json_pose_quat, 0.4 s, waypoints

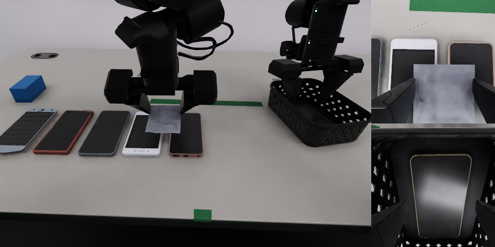R 354 -259 45, -14 -3 -99, 22 -98 0, 79. L 282 58 56, 41 1 -91, 1 -100 0, 63. Camera -100 10 302, 81 1 -59, 2 -100 1
{"right": {"position": [0.354, -0.259, 0.045], "rotation": [0.009, 0.991, 0.111, -0.072], "gripper": 0.079}, "left": {"position": [0.282, 0.058, 0.056], "rotation": [0.002, -0.978, -0.005, -0.207], "gripper": 0.063}}

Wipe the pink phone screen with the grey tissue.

{"right": {"gripper": 0.080}, "left": {"position": [0.319, 0.113, 0.055], "rotation": [0.001, -0.980, -0.002, -0.198], "gripper": 0.058}}
